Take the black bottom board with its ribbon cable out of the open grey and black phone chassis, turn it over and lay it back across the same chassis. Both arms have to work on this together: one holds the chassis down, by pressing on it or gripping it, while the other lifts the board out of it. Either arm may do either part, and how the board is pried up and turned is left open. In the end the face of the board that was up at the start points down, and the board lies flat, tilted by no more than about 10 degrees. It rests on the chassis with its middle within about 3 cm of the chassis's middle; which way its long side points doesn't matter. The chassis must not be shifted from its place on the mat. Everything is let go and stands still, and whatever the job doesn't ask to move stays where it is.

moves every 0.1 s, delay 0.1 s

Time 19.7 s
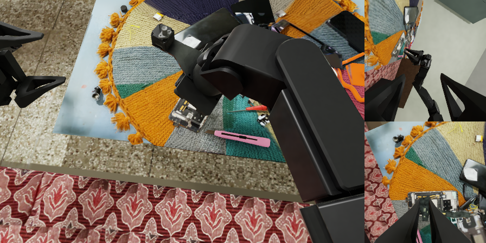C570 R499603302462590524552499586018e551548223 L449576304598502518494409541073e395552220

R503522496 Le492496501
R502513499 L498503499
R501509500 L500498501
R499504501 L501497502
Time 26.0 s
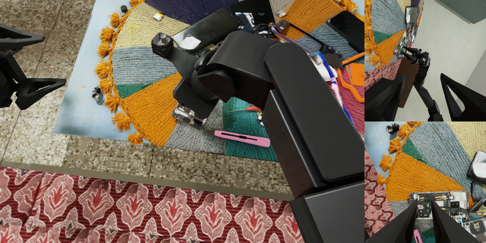C570 R501601301465591520554502584028e551549223 L449577304598502518494409541073e393551221

R534461489503501501500
R528475491503500500500
R518486495503500499500
R509491497
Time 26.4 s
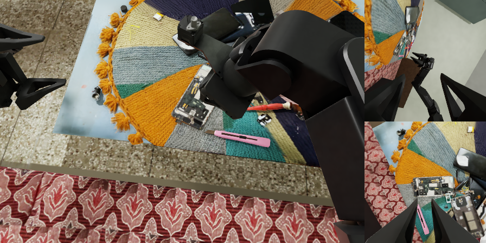C570 R510592297465591522554501584028e558551216 L449577304598502518494409541073e393551221

R507493497
R511495497
R512495497
R511495497e515495497
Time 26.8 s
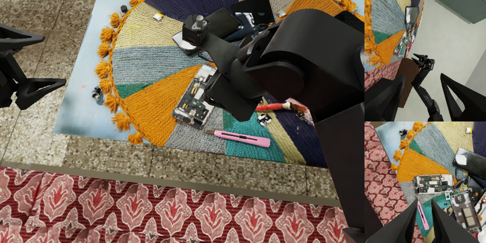C570 R512590295464591522554501584028e560551215 L449577304598502518494409541073e393551221

R509495498e515494498
R510497499
R503496501
R499497501
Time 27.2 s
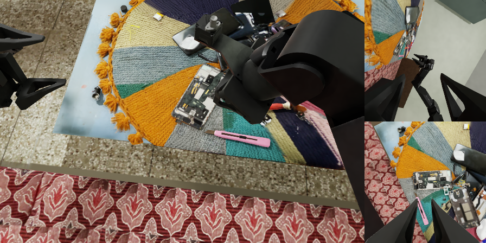C570 R514589294464591522555501584028e563550214 L449577304598502518494409541073e393551221

R500497502
R500497501
R500498501
R501498501
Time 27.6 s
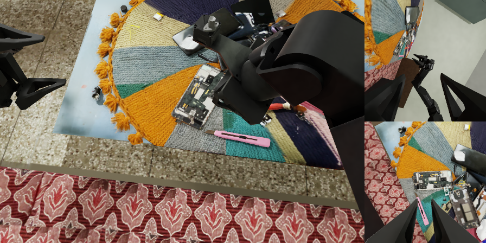C570 R514589294464591522554501584028e563550214 L449577304598502518494409541073e393551221

R502499501
hold
hold
hold
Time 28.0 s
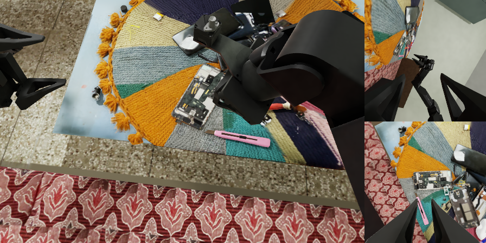C570 R514589294465591522554501584028e563550214 L449577304598502518494409541073e393551221

hold
hold
hold
hold
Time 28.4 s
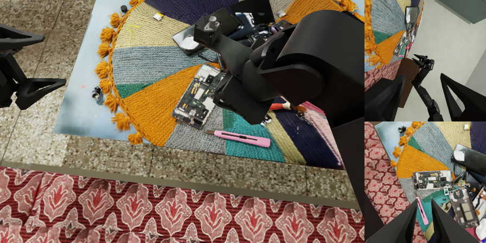C570 R514589294465591522554501584028e563550214 L449577304598502518494409541073e393551221

hold
hold
hold
hold
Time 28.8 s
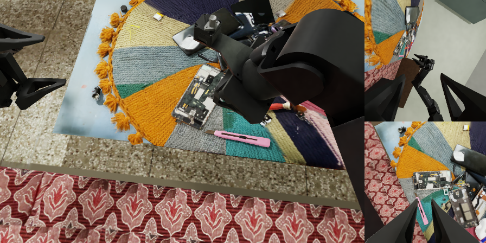C570 R514589294465591522554500584028e563550214 L449577304598502518494409541073e393551221

hold
hold
hold
hold
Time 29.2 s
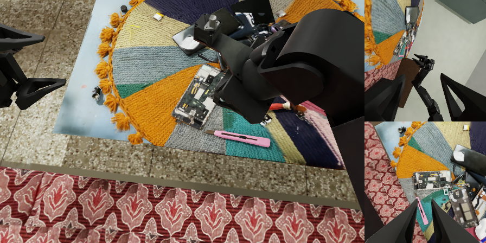C570 R514589294465591522554500584028e563550214 L449577304598502518494409541073e393551221

done
